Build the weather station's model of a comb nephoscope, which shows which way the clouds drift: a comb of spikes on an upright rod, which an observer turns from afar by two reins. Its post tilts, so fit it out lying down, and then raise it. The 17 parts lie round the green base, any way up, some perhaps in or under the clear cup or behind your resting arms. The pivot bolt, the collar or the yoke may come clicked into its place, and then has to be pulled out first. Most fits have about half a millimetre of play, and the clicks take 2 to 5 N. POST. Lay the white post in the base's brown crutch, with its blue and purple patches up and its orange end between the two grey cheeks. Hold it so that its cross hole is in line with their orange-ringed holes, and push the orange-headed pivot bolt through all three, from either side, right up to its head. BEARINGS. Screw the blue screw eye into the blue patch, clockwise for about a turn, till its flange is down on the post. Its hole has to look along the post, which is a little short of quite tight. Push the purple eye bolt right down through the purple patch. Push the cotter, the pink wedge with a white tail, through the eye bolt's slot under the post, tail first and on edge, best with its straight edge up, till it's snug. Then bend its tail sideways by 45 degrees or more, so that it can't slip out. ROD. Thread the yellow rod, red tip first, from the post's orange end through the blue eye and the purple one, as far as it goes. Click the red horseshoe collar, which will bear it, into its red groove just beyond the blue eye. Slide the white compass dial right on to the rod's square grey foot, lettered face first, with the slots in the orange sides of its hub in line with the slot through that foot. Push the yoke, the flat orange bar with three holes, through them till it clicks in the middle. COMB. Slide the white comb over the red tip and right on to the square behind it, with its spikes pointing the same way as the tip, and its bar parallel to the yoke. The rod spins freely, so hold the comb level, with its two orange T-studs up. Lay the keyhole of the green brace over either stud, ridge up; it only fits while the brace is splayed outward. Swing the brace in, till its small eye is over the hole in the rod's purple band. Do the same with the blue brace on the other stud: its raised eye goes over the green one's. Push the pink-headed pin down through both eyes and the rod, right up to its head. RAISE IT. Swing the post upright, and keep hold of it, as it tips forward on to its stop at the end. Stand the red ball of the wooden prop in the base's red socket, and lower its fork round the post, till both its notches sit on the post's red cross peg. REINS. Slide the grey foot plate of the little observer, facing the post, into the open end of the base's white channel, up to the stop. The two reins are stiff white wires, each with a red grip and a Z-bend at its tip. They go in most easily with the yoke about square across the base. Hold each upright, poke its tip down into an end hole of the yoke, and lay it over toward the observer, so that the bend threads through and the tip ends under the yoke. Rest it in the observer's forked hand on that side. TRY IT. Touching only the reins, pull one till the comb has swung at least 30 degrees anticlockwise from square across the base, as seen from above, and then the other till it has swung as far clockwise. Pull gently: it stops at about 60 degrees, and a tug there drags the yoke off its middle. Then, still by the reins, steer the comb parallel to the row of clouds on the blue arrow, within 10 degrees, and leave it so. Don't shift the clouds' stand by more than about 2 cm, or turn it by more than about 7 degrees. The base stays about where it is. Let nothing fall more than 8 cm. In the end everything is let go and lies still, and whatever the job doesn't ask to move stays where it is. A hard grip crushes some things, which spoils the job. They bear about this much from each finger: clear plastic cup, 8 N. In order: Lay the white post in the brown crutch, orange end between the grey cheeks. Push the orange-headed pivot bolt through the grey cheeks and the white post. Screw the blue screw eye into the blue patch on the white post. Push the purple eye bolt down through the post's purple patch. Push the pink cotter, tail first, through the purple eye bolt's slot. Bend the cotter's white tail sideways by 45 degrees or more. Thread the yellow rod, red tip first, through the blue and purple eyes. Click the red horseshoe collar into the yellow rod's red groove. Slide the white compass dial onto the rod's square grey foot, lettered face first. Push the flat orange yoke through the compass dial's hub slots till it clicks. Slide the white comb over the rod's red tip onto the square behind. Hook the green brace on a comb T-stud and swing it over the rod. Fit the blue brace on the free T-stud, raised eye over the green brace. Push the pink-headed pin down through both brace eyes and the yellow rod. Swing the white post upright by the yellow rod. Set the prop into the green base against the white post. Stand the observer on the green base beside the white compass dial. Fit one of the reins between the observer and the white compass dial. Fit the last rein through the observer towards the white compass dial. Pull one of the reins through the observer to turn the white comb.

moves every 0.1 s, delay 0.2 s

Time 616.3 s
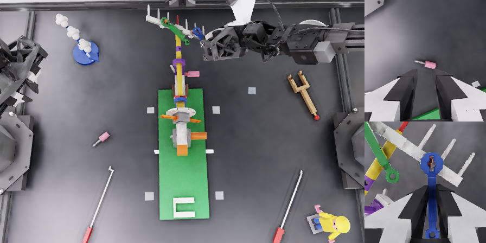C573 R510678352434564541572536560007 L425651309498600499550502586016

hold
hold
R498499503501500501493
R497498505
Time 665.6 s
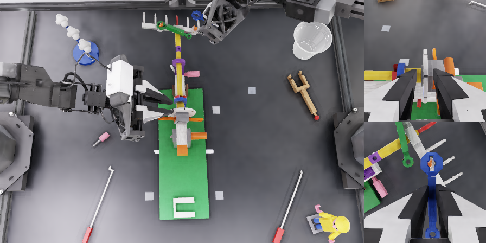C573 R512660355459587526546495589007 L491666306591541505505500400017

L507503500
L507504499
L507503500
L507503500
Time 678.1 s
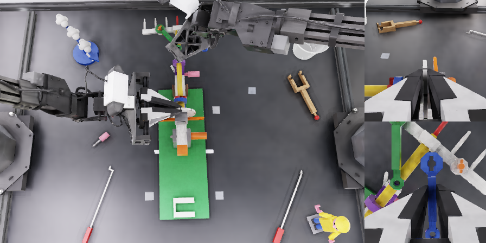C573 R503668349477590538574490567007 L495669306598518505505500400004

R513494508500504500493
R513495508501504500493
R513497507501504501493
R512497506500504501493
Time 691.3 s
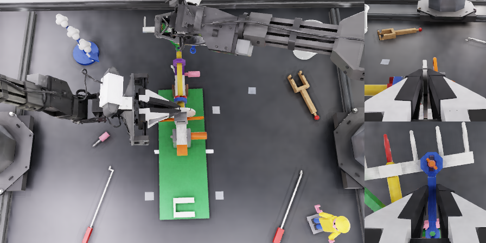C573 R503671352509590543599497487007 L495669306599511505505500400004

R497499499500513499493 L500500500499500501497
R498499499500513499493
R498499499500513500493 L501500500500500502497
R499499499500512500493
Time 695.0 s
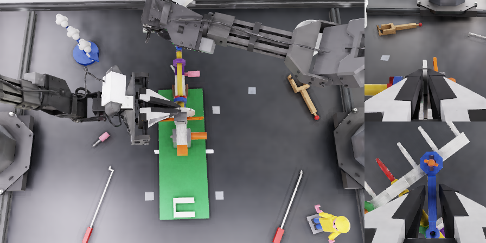C573 R500671354530588537582496443014 L495669306599515505505500400004

hold
R498494497
R496488495
R492480492
R491476490
R493482493
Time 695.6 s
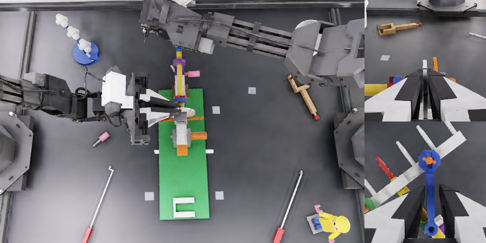C573 R499669352531588537582496443014 L495669306599515505505500400004

R496491497
R498496501
R499499502
R499499502
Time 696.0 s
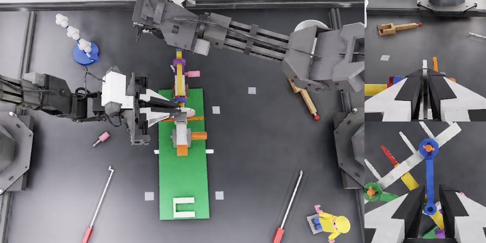C573 R497664350531588537582496443014 L495669306599515505505500400004

R500499502
R500499502
hold
hold
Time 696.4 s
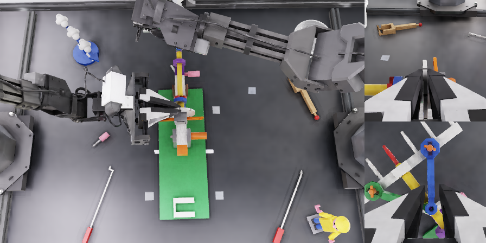C573 R497663350530588537582496443014 L495669306599515505505500400004

hold
hold
L501501500500500501514
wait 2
L500499499500500500492
L500499499500500500491
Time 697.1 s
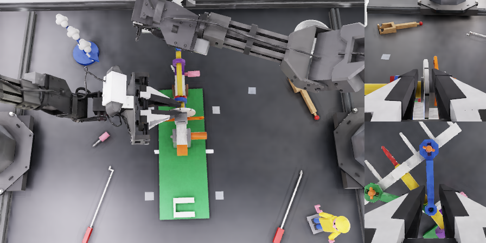C573 R497663350530588537582496443014 L495670306599516505505500400015

hold
L500500502
L500500501
hold
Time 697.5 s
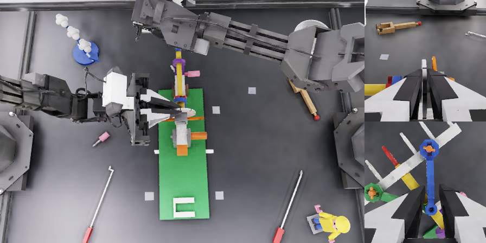C573 R497663350530588537582496443014 L495669306599516505505500400006

L500499501500500500508
L500499501500500500508
L500500501500500500505
hold
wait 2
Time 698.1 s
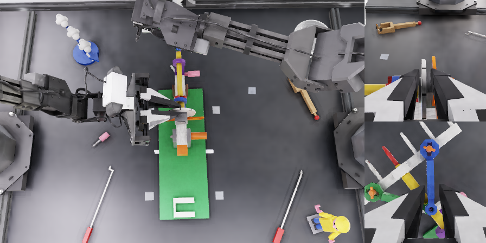C573 R497663350530588538582496443014 L495669306599516505505500400012

L493496501
L487492502500500499500
L487492502
L487494502
L487495501
L488495500
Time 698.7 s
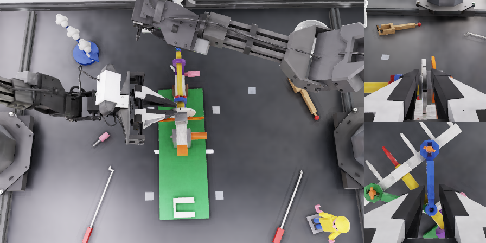C573 R497663350530588537582496443014 L492667306599515504504500400012

L489496501
L490497501
L490497502
L489498502
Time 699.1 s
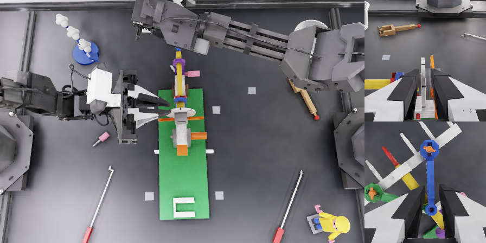C573 R497663350530588537582496443014 L489665306599515504504500400012

L492500501
L495501501
L497501500
L497502500
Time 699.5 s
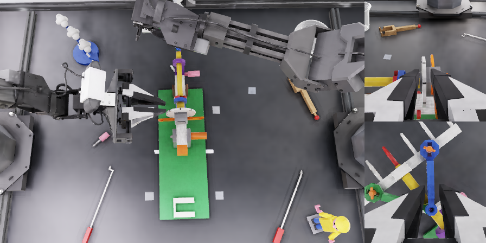C573 R497663350530588537582496443014 L487664306599515504504500400012

L497502501
L497503501
L498501501
hold
hold
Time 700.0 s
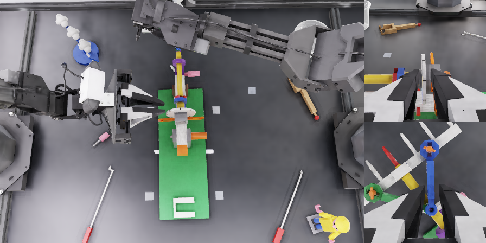C573 R497663350530588537582496443014 L487665306599515504504500400012

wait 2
L486498500500500500515
L473496500500500500515
L467502504499498505508
L467509507498496510500
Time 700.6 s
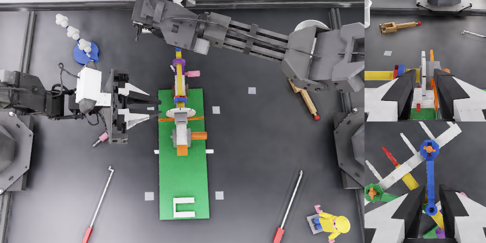C573 R497663350530588537582496443014 L483664306599516504504500400022

L480519510497494515500
L492526513496492518500
L498530513494491520500
L501526512494491519500
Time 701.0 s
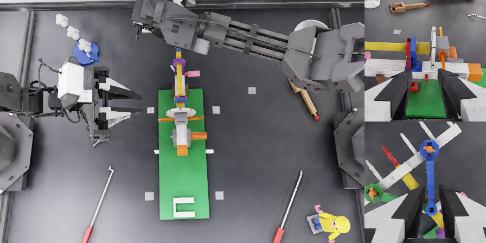C573 R497663350530588537582496443014 L474667309596528510511498401026

L501525509494492518500
L500525506493493519500
L498525504492492519500
L496523503493493519500
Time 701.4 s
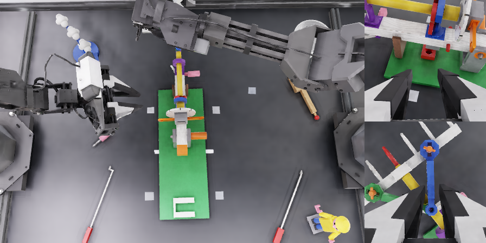C573 R497663350530588537582496443014 L472676314585550518524494403026

L495521499493493519500
L493520498493493519500
L491519495492493520500
L490517493491494520500
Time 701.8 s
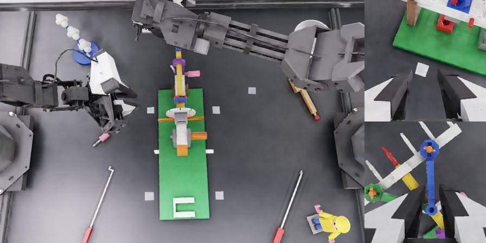C573 R497663350530588537582496443014 L468683315569570521536493407026

L489514491491494519500
L487513489490494519500
L487510487491494519500
L486508485491494519500
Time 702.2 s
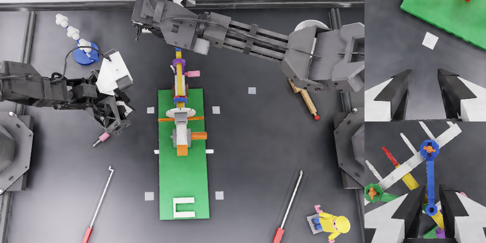C573 R497663350530588537582496443014 L463688314548586519547493412026

L485505483491495519500
L484503482491496520500
L484500481491496519500
L486499482492497516500
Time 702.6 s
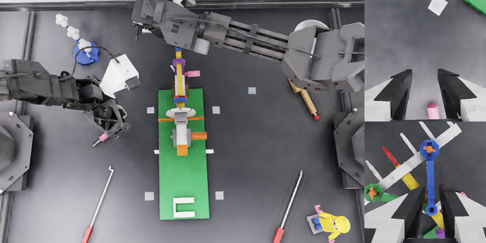C573 R497663350530588537582496443014 L457690310526596512556495417026

L490498485494498513500
L493498487495499511500
L494498489496500509500
L496497490496500507500
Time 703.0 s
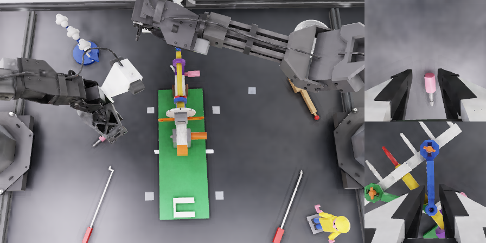C573 R497663350530588537582496443014 L451689305508600504561498421026

L497497491497500506500
L497498491497500506500
L497498491497500506500
L498499492498500506500
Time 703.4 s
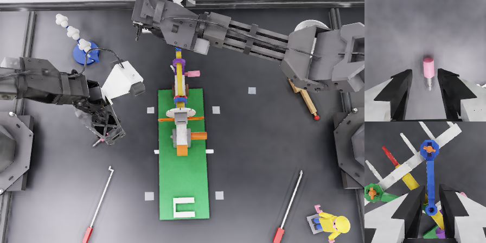C573 R497663350530588537582496443014 L449688302500600500563500422026

L500499495499501504500
L502500496
L503500497
L503500497
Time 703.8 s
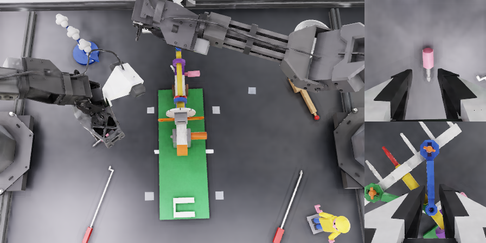C573 R497663350530588537582496443014 L448687301495600497564501423026

L503500497
L502501498
hold
hold
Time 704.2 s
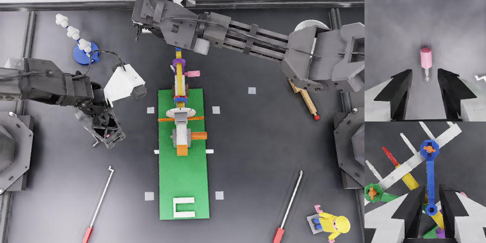C573 R497663350530588537582496443014 L448687300494600497563501422026

hold
hold
L500510499500498500500
L499521499500496500500
L498525498500496500500
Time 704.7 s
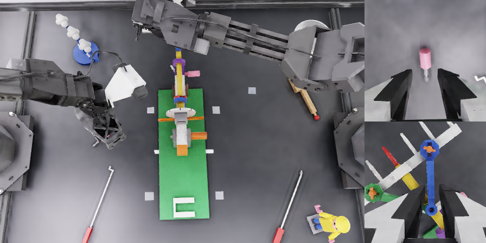C573 R497663350530588537582496443014 L448688300494600497563502422026

L496525498
L495520497
L495516497
L495512498
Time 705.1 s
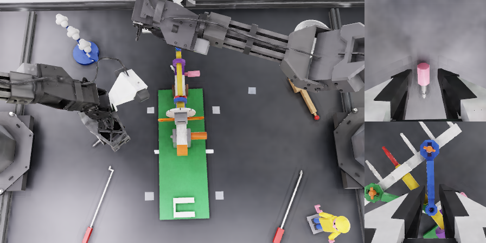C573 R497663350530588537582496443014 L449695300495600497566502425026

L494510498
L494506498
L495504498
L496502498
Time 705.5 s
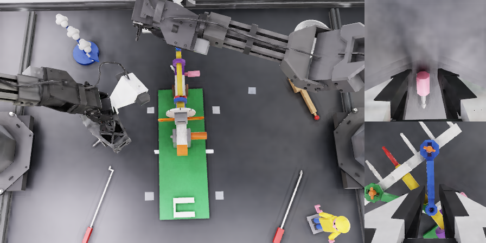C573 R497663350530588537582496443014 L449698300495600497566501425026

L495503498
L495502499499499501473
L495502499499499501473
L496502500500500500487
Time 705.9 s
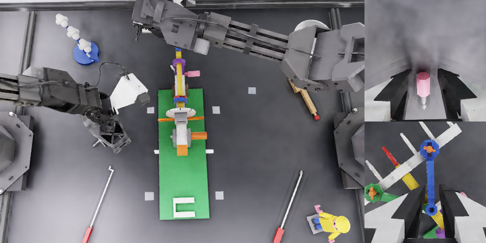C573 R497663350530588537582496443014 L449699300495600497566501425020

L496502500500500501488
L497501500500500501488
L497501500500500500488
L498494499
